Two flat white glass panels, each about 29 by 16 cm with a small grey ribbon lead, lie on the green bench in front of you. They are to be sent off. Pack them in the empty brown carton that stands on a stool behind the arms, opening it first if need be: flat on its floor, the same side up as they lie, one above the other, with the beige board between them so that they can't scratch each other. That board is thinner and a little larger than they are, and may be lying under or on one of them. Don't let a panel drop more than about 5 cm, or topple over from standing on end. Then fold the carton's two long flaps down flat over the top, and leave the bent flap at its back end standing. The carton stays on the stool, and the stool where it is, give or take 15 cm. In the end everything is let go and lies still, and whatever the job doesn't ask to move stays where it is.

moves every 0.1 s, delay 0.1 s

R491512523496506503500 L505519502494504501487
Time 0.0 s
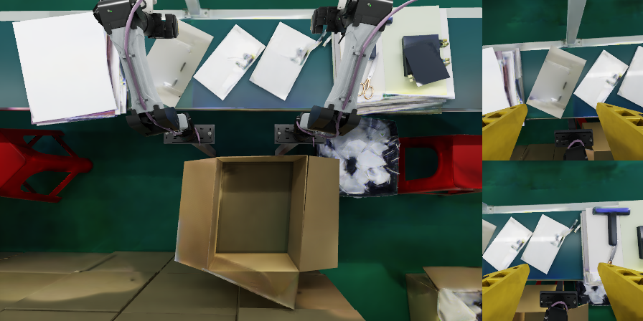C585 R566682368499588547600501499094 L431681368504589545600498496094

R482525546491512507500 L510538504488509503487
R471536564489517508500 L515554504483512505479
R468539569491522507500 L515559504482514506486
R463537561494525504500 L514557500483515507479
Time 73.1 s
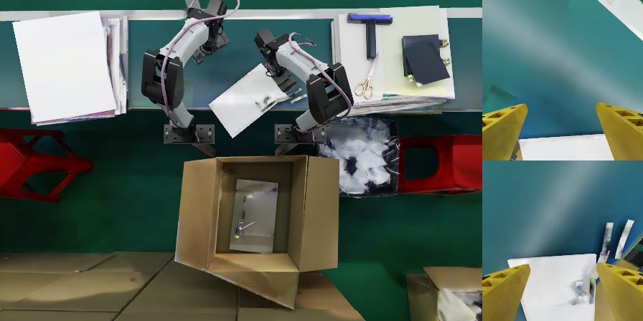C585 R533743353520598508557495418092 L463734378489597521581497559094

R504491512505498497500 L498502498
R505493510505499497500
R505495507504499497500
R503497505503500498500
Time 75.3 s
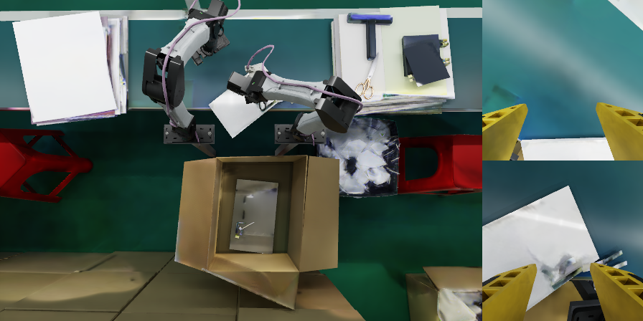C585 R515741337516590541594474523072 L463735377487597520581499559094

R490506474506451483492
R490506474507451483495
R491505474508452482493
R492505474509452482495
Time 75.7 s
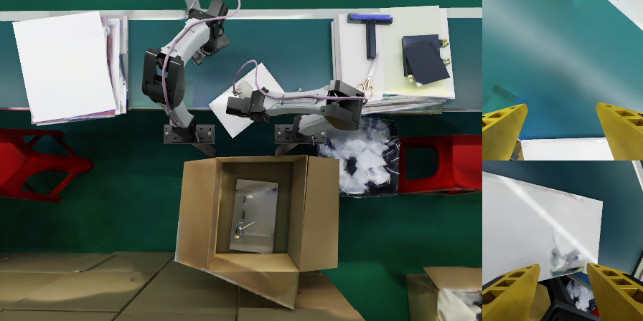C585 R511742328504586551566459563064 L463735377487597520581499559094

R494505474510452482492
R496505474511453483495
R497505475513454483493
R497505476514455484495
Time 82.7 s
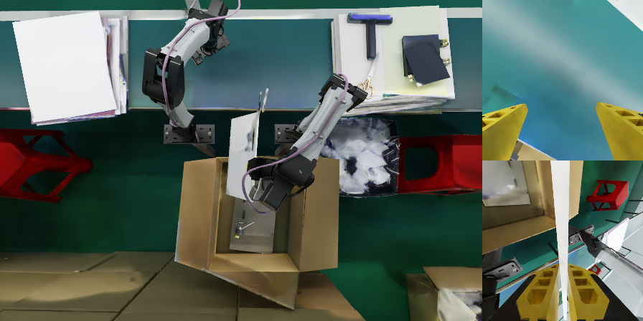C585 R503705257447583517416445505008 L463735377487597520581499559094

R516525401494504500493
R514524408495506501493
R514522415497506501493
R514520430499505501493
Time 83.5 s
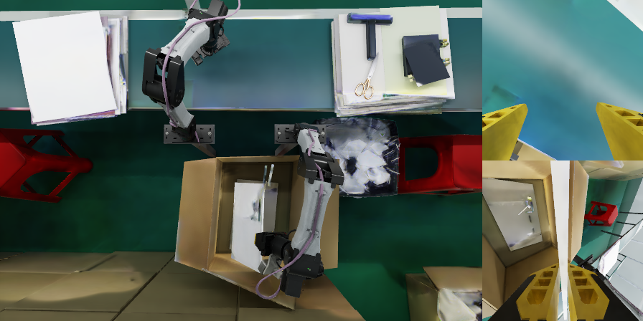C585 R509716202441580512420440507008 L463735377487597520581499559094

R510509502505502496493
R510509507505501496493
R510508507505501496493
R509509505504501496493
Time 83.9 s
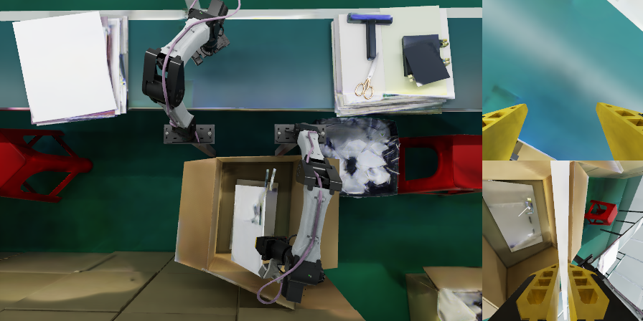C585 R509716200441579514421439508008 L463735377487597520581499559094

R510509504503501496493
R509509502503501496493
R508509501502500496493
R506508500502500496493
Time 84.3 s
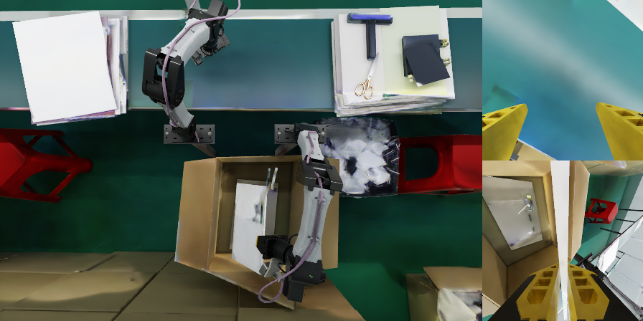C585 R510717201441579516421439507008 L463735377487597520581499559094

R504505500500500496493
R503503501500500497493
R502501500
hold
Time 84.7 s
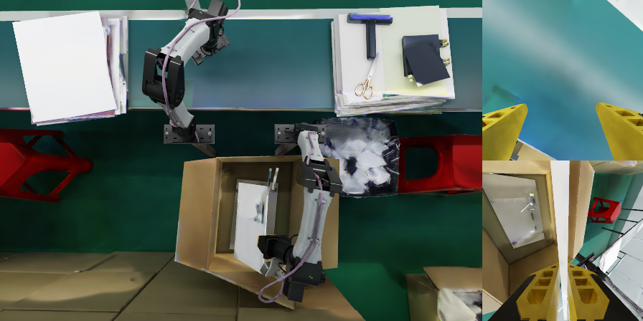C585 R511718201443580517419441506008 L463735377487597520581499559094

hold
hold
hold
hold
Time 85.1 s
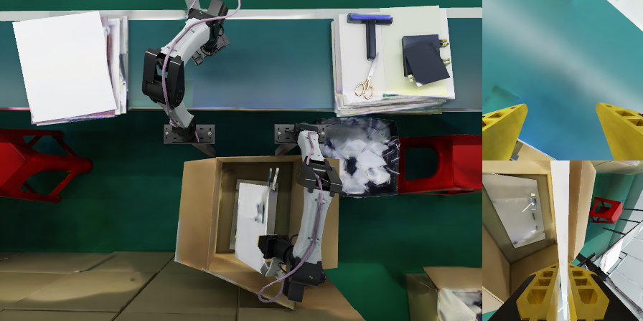C585 R511719201444581517419442506008 L463735377487597520581499559094

R497519500500500499493 L469493505501494499500
R495538500500500498493 L438486509501489499500
R493556499499500497493 L412480506502485499500
R493559495497500497493 L404475499503486499500
R491559488494500499493 L411473486503489499500
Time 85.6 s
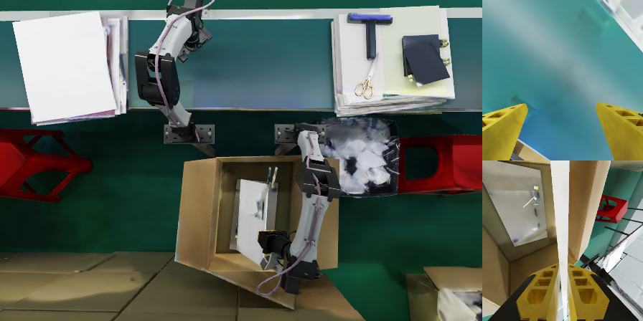C585 R512731204446582521417444503008 L443732380485597519571498571094

R491562484493500502493 L414476478502491499500
R495571483495500504493 L418477467502491500500
R497575484496500506493 L421477461503491501500
R497575484497500508493 L427476452503491502500
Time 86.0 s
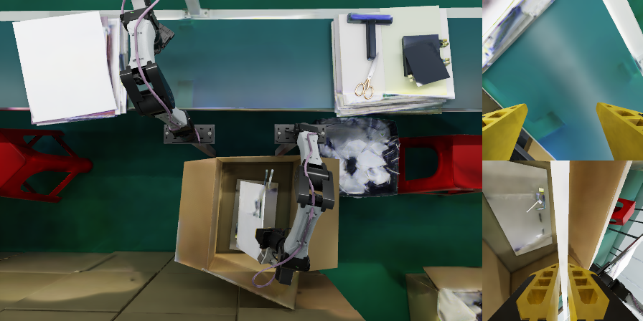C585 R511750202446582519417445504008 L412725373482597518556495583094

R498571484496500511493 L431477446503491503500
R498568483495500513493 L438478437502491503500
R498566484495500514493 L444478432502491504500
R495558487496500513493 L454478425501491505500
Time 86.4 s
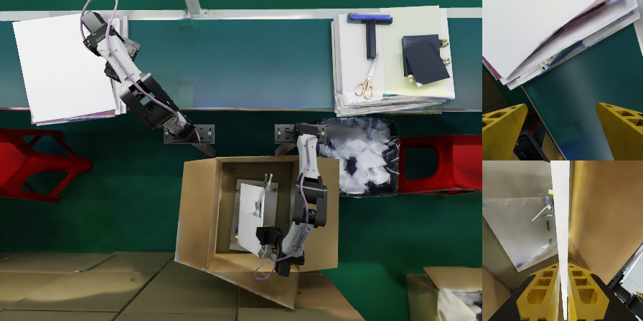C585 R512775199443580520419441503008 L387718354476596517540494592094

R493550488496500512493 L461477422501491506500
R489533488495500511493 L473483418499489505500
R487521488495500510493 L482489416497487503500
R489511490495500507493 L492503421494483498500
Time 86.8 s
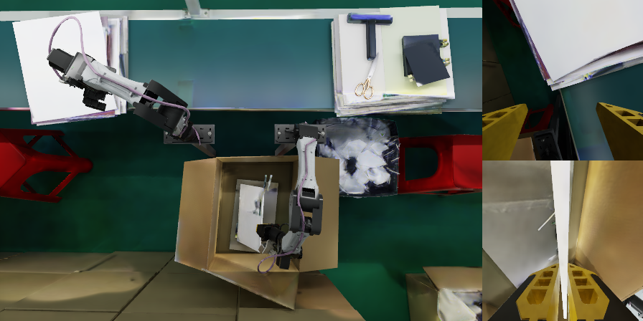C585 R512793198438576520423436504008 L372712326467594511521496598094

R491507495498500505493 L497517425491480493500
R500516497498500499519 L502534430488474486500
R507527496497500494519 L504546430486469481500
R512538497497499490539 L514553429483464478500
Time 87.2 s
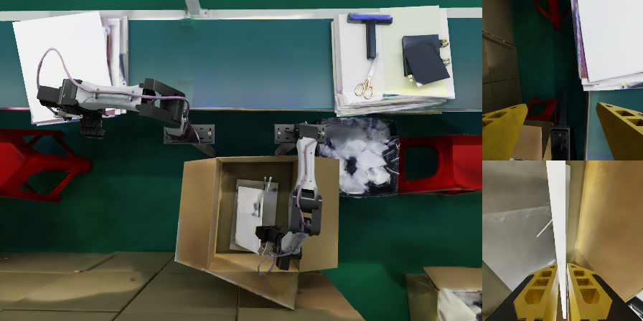C585 R511794196436575518425434505018 L369716302474596496496503600094

R516546499496499487525 L523552427481461477500
R517550500495498486527 L534547428478460477500
R516551500494498487516 L540543428476460477500
R516549501493497487513 L552539430473461476500
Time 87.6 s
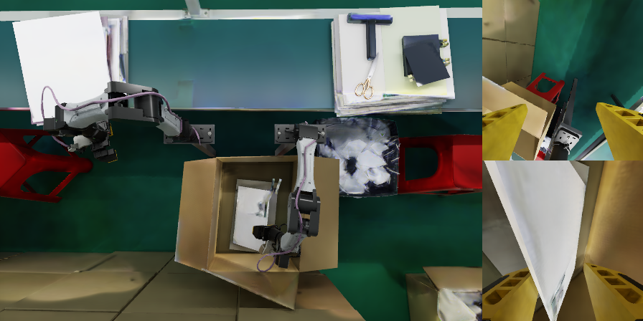C585 R514803195442580515420441506060 L373733280505597475463525589094

R517547501493497487505 L559535432472463475500
R521538502494498485500 L567529437471466473500
R524530501494498483500 L572525441470468472500
R525518501494499482500 L571517451472474473500
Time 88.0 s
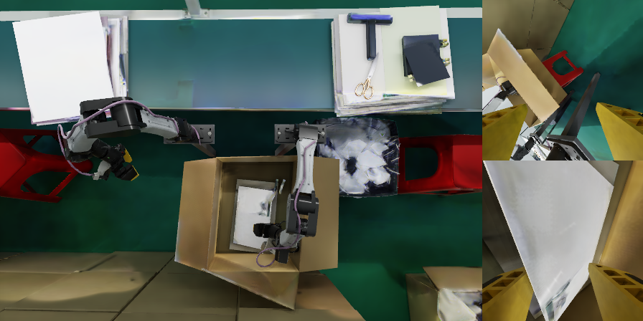C585 R518813194450586510414449506069 L389747260542583463444556561094

R525509500494499482500 L567511459474479474500
R516484499495499486500 L554502471478486478500
R508460494494499490500 L545498478482491482500
R501439490493500492500 L531493488488496487500
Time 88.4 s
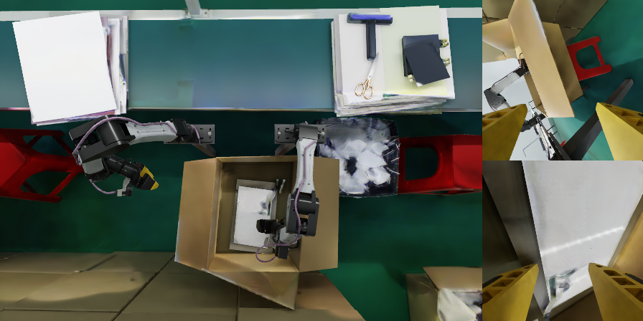C585 R523815198460591511409459505069 L406754248568562461448578534094

R496430491492501493500 L521491494492499490500
R492425510494502491500 L514491498496500492500
R490424530497503489500 L513492500498500493500
R491422542499503487500 L513493501499500493500
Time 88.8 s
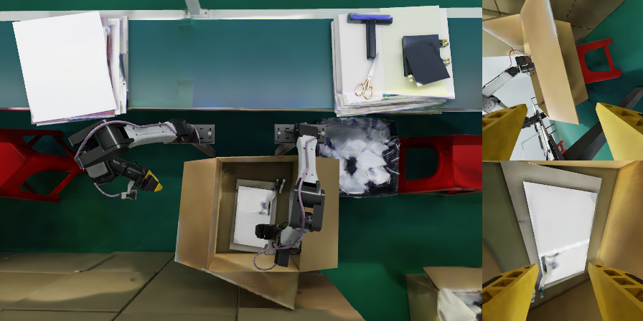C585 R520792197462592504408462508069 L409754245571556458450583527094

R491420542498503487500 L513493501499500493500
R493420541498502486500 L512494502500500494500
R496422544499502486500 L509496501500500495500
R497424547500501485500 L505498501
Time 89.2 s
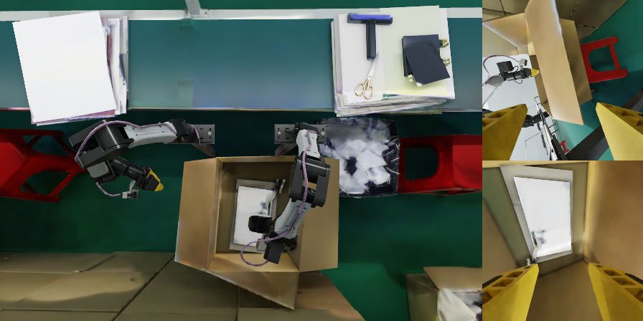C585 R513763208468595504406468514069 L412753246574553458454585526094

R499426550501501484500
R499426550501501484500
R499423546500501484500
R504448530499500487500
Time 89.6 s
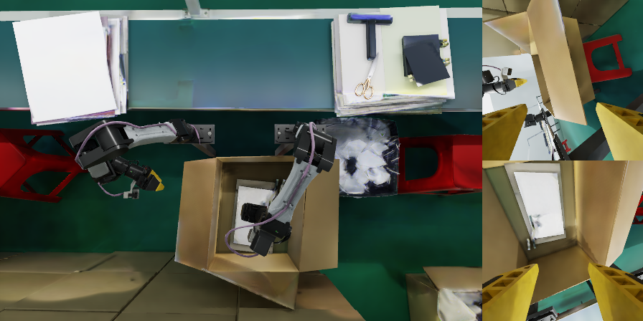C585 R507736222475597505405475519069 L413752246575551457456586526094

R511475518499498489500
R516499508500497490500
R515507501499498491500
R511507497498499493500
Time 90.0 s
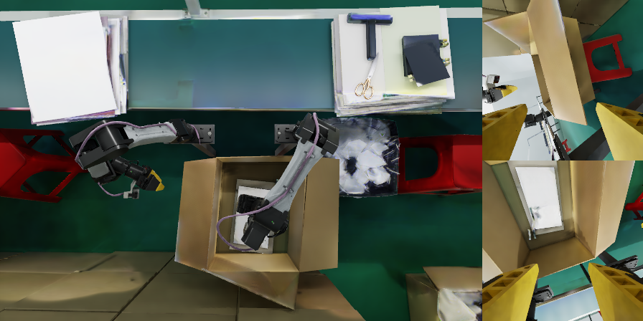C585 R505725229480598507404479519069 L413752246575551457456586526094

R510507495497499494500
R508506495497499495500
R506505496498499496500
R503503496498500498500
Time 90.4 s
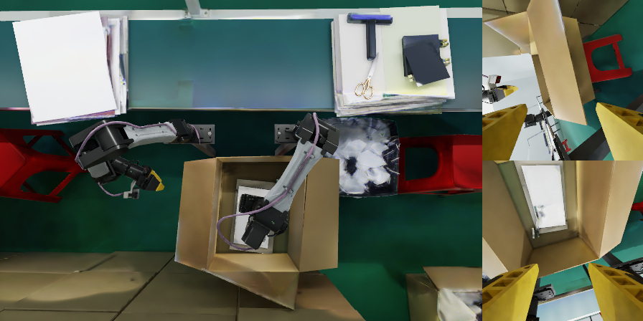C585 R508726229484599506403483518069 L413752246575551457456586526094

R501501497
R500501498
hold
hold
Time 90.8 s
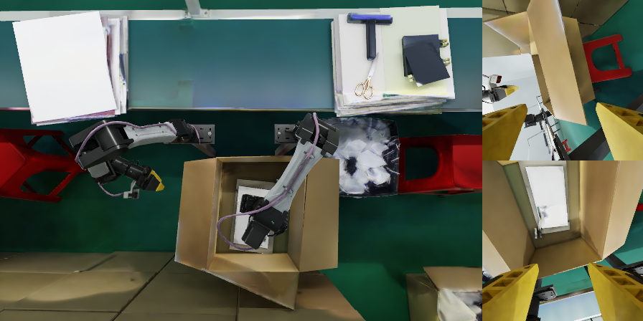C585 R509726229486599505403485518069 L413752246575551457456586526094

hold
hold
hold
R484490527496515501500
R468479555492530501500
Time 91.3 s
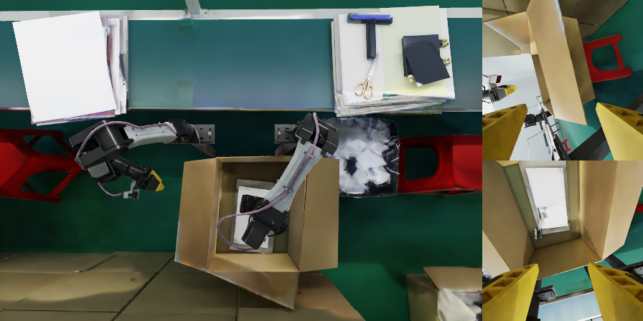C585 R508726229486599505403485519069 L413752246575551457456586526094

R462469581488543503500
R463460591485550506500
R483464592485551507500
R495472591485552506500
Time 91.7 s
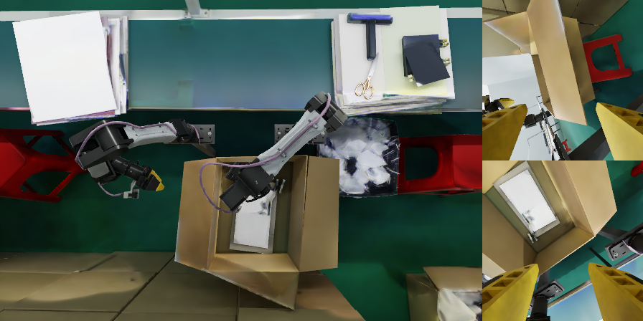C585 R496718254482598500422486561069 L413752246575551457456586526094

R510481589485554506500
R517485588486556507500
R519489586489555507500
R515491586491555506500
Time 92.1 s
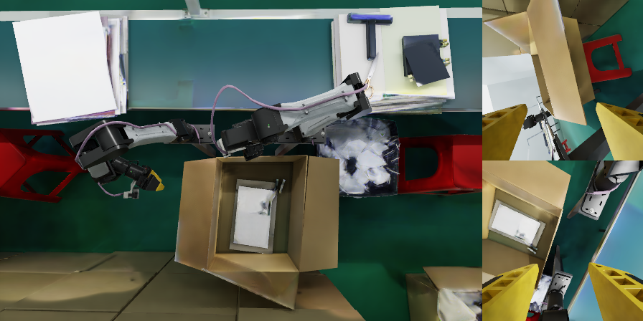C585 R497712285473596499471493595069 L412752246575551457456586526094

R515496588494554504500
R518500590496552502500
R530500587498551502500
R539499584499550502500
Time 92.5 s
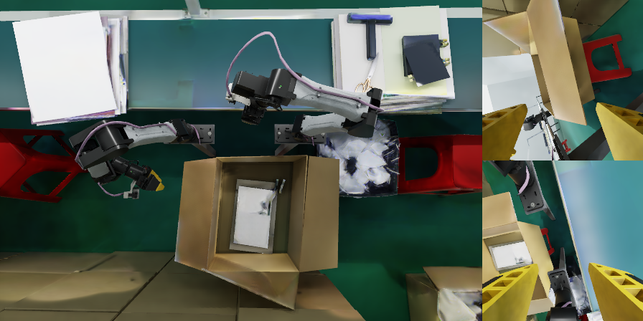C585 R504710317473595512534497594069 L412753246575551458456586526094

R551499576500549502500
R560499571501548502500
R570498561502548502500
R577498553502548502500
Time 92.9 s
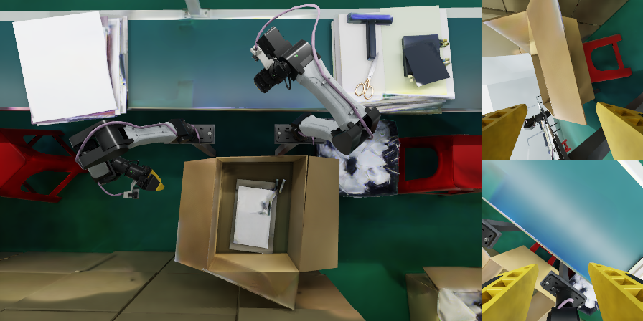C585 R522711342484596525581498559069 L412753246575551458456586526094

R584498539503547502500
R589498529503547501500
R592498514504547501500
R594498503503546500500
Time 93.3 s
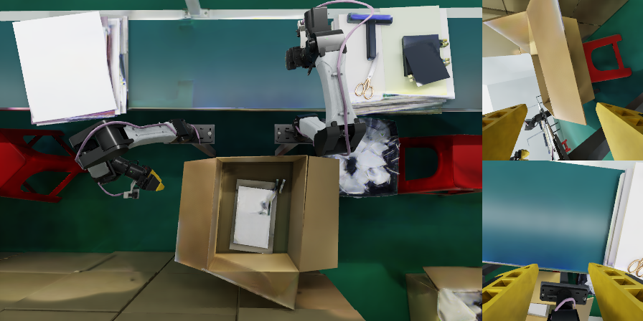C585 R552711354500595530600498505069 L412753246575551458456586526094

R593498487503546500500
R591498477503546499500
R584497462504545499500
R579497452503545498500
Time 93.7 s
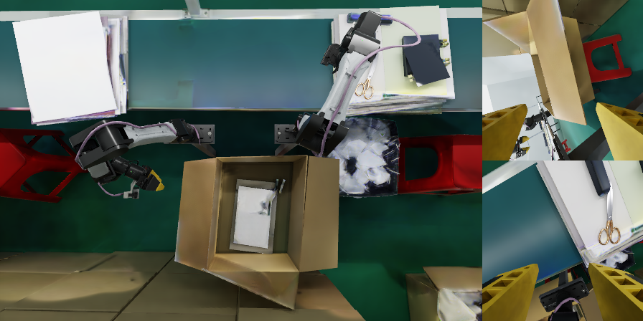C585 R583711348517595526587498451069 L412753246575551458456586526094

R571500441500545499500
R564503435498545500500
R559507435493544503500
R556508437490544504500
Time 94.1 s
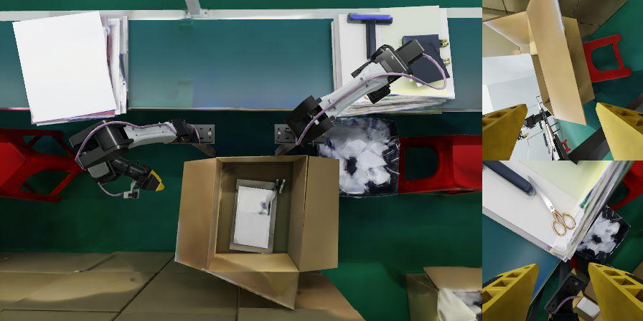C585 R606713328525596513550498414069 L412753246575551458456586526094

R554510437486544506507
R550512432482545508507
R541517424479546510507
R533520418477546512500
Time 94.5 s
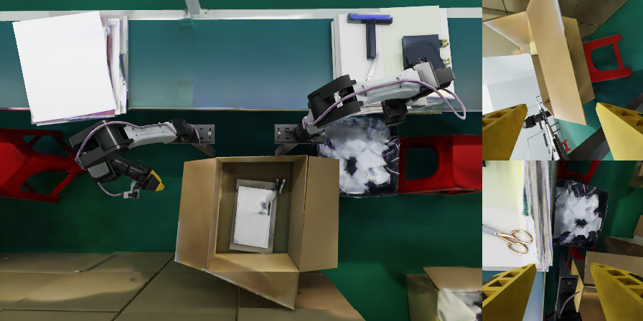C585 R623720309515598490507488401076 L412753246575551458456586526094

R522522412475545513506
R515522410474544513500
R504523409474541514505
R497524409473539515500
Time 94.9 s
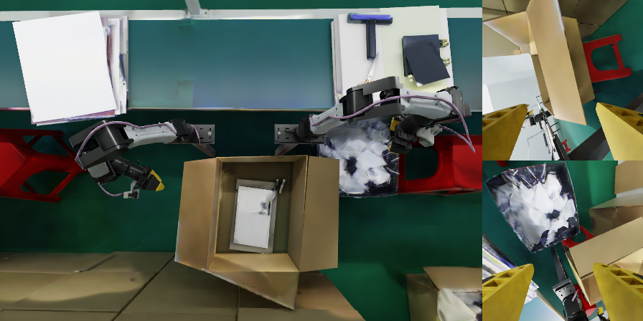C585 R632730283489594468467466412083 L412753246575551458456586526094

R487525410473536516505
R480525411474534517500
R471526415475531519505
R466526417475528520500
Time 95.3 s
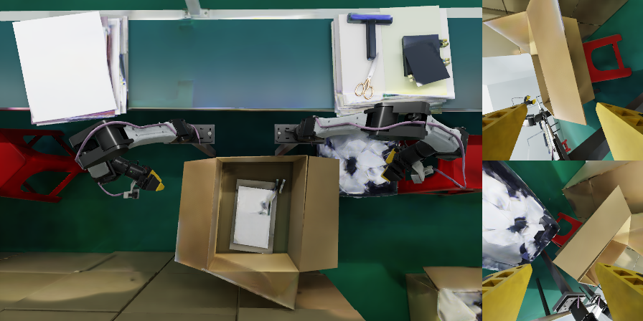C585 R630743257460582459445443440088 L412753246575551458456586526094

R462523427477524519500
R460520436480520519500
R465512451483514516500
R471507461486510514500
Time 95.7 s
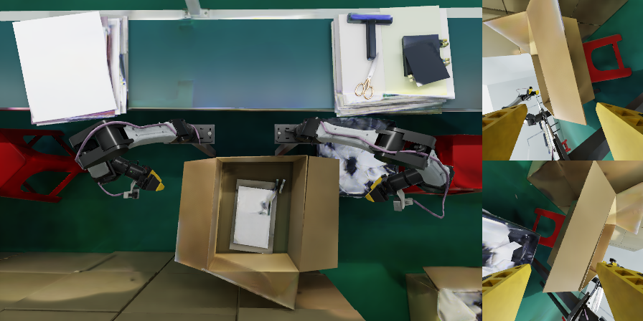C585 R620755236436566461442425467090 L412753246575551458456586526094

R480498476490504511500
R487493485493501509500
R491490491496499507500
R493490493497499507500
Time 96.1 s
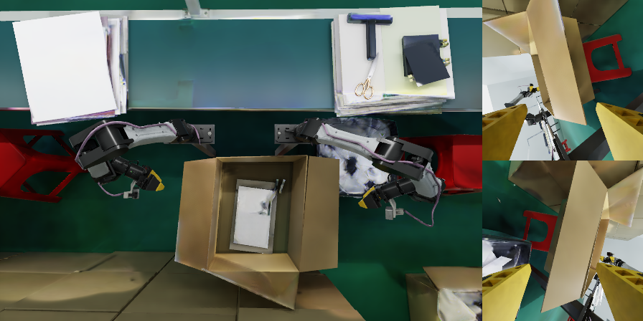C585 R615758229430560460444420478090 L412753246575551458456586526094

R493491494498499507500
R493491494498499507500
R493494495498499506500
R494497498499499505500
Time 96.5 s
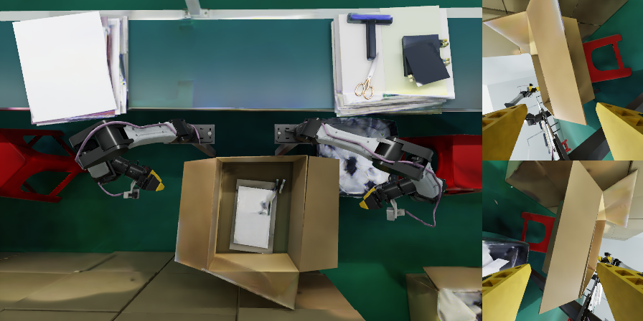C585 R615756228429557459446418479090 L412753246575551458456586526094

R496499499
R498500499
hold
hold
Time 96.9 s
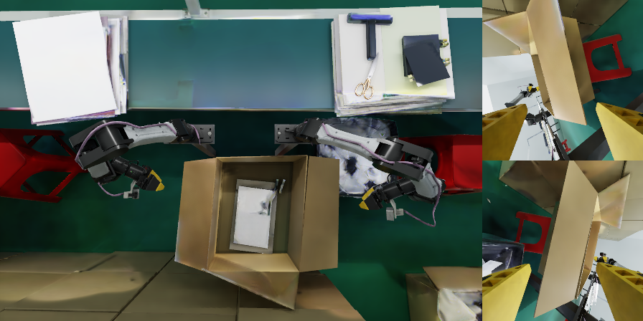C585 R614755228427554457450416479090 L412753246575551458456586526094

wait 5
R492520501499502505500 L509518497498498496500
R483539501498503510500 L518537495496495493500
R473554503498504515500 L528551495494494490500
R467557505497504517500 L533553494492493490500
